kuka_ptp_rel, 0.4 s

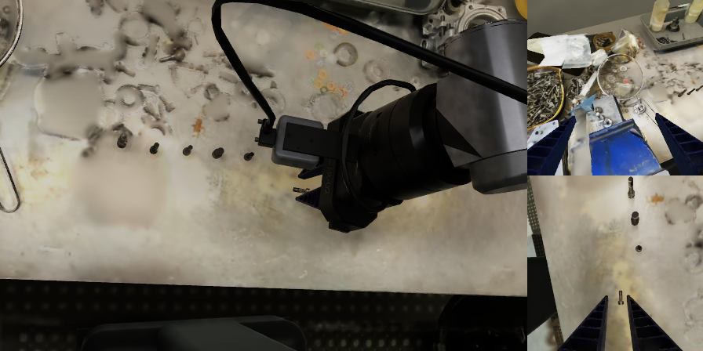R joints -98 -53 96 -127 94 -50 108, 225 -30 36, -9 31 -95, 97 -20 -16, 26. L joints 65 49 69 -130 125 52 137, 242 422 228, 76 -30 -58, -38 -93 -2, 103. Camera 156 199 716, 11 -26 -96, -3 -97 26

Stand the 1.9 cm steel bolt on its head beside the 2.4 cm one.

R: PTP_REL {A1 -6.58, A2 14.99, A3 0.27, A4 10.49, A5 -8.59, A6 -13.04, A7 3.69}
R: GRIP(26.4)
